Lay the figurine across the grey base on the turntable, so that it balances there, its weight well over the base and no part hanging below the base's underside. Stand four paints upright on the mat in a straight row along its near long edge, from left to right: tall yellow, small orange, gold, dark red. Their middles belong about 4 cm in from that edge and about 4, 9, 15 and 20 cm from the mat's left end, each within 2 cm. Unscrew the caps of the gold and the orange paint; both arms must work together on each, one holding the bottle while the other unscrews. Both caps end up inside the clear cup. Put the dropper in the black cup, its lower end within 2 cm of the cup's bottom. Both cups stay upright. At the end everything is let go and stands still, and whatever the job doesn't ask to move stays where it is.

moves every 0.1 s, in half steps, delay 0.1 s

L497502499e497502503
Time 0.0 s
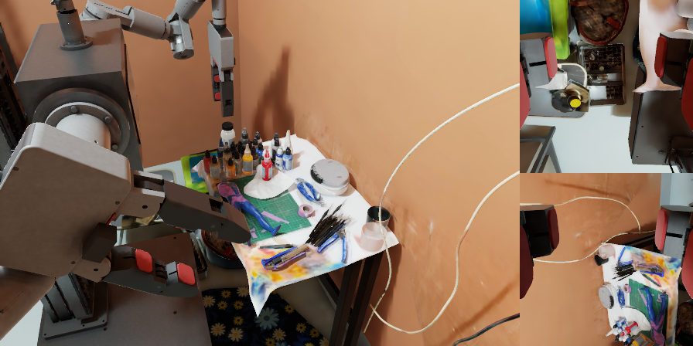C538 R477618350574564522438577486106e395604289 L463685587498600499527499404106e424622616

L492508494492500500500e485506511
L483512493485498500500e467512523
L474516491482498501500e451512532
L470516492477496501500e435512539
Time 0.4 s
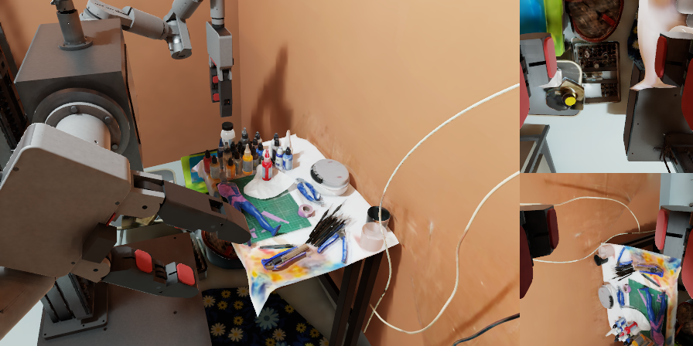C538 R477618350574564522438577486106e395604289 L460686587498600493528493404106e419623619

L469510495474494498500e419510544
L471500501475494493500e405502544
L477488507476494489500e394492543
L485474513478494484500e388480539
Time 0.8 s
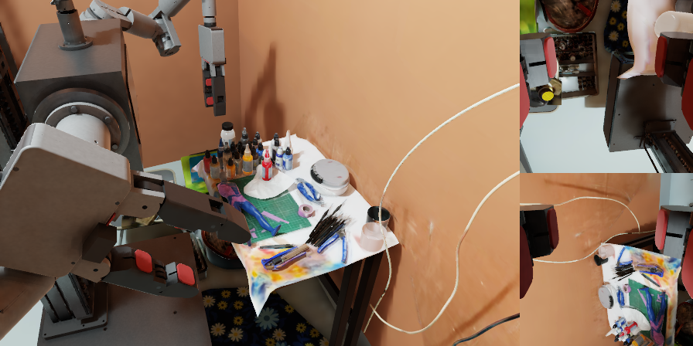C538 R477618350574564522438577486106e395604289 L454687588504596473532473409106e398622629

L493458519483494480500e386464531
L500442527490496476500e386446525
L509428529496500472500e392430515
L520416523503506470500e405414504
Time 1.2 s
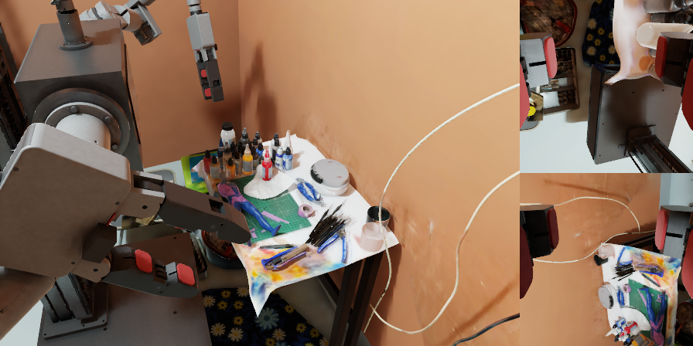C538 R477618350574564522438577486106e395604289 L454677594520592466529461412106e378614634

L529406512510510470500e423400495
L536400495514516471500e441390487
L543400476519524473500e462386478
L545410448520530477500e482382470
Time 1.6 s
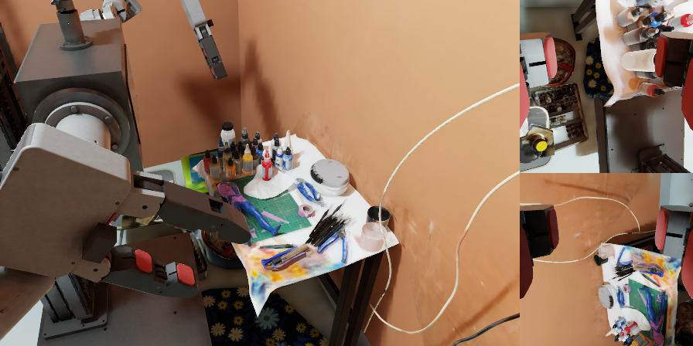C538 R477618350574564522438577486106e395604289 L461656596537588471511464407106e362593632

L547422423521536479500e498388465
L546434398519540481500e513396460
L537454382519542486500e527406458
L527472370515542489500e535418458
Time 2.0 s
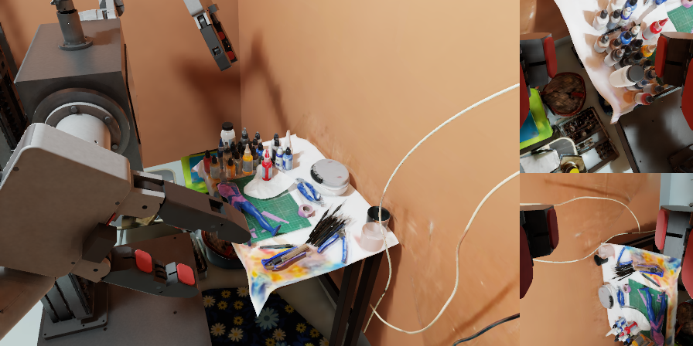C538 R477618350574564522438577486106e395604289 L471640579543586474481480404106e362570625

L515488366510542493500e540432458
L504500369507538496500e543444462
L495508382506534498500e542456466
L491512402504528499500e537466472
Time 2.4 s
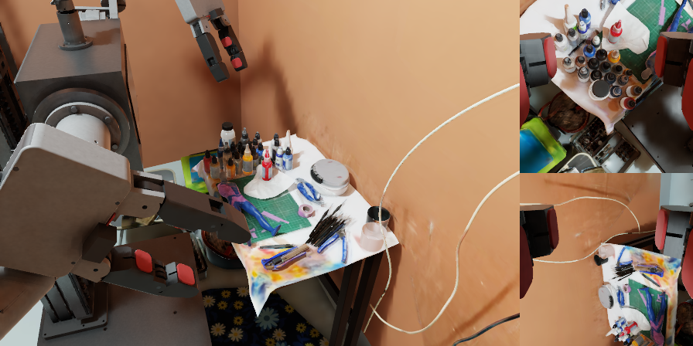C538 R477618350574564522438577486106e395604289 L474637552540586469453490413106e370556617

L490512428502520499500e527478479
L493506456500512500500e517488488
L496502480e509496495
L498500492
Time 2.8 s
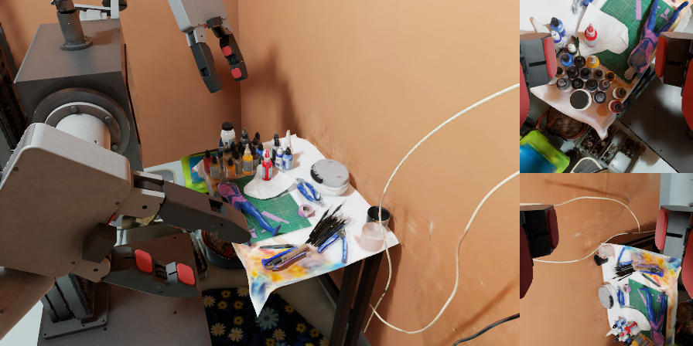C538 R477618350574564522438577486106e395604289 L472639540536587466442492419106e375551613

L499500496
L499500496
L499500496
hold
L501504502503500501500e505498496
L503518516511502503500e519492492
L505534536522506504500e536490487
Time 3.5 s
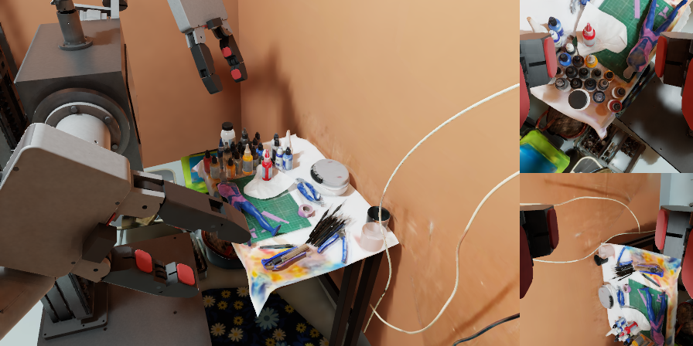C538 R477618350574564522438577486106e395604289 L473641540535588468441494420106e379551611

L507544550533510505500e555490481
L513548557540516507500e575490473
L522548556544520507500e592496467
L530544543545524505500e608508463
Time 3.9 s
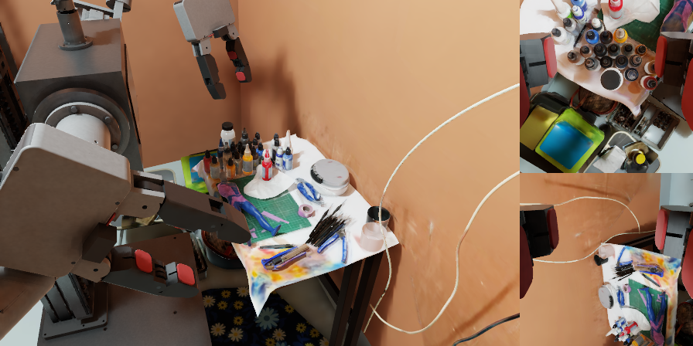C538 R477618350574564522438577486106e395604289 L475649550530595487434511426106e390549607

L541538523542528502500e619524457
L549536495538530501500e628542452
L555534460531532499500e633560444
L553534427520530498500e630580439
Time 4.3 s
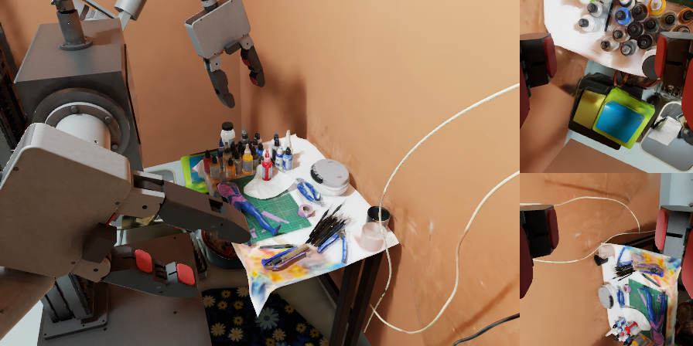C538 R477618350574564522438577486106e395604289 L485656552529595511420530448106e415556597

L546536398510528497500e620600434
L534538379499524498500e608616429
L518540369490518501500e590626426
L501542368482512503500e571632424
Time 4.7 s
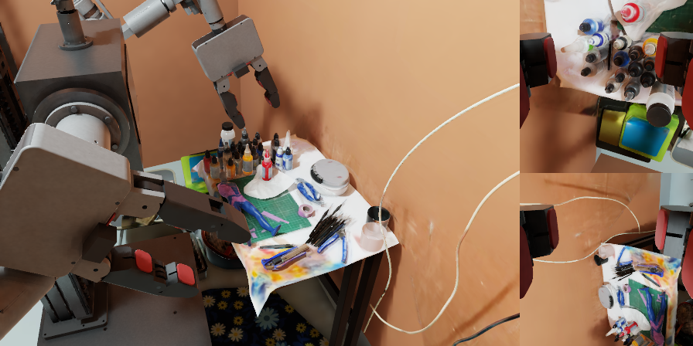C538 R477618350574564522438577486106e395604289 L494664526533594507412534466106e441580581

L485542377480506508500e551630421
L475542391479500513500e532622421
L467540408478494515500e517610428
L462538426480492517500e505596436
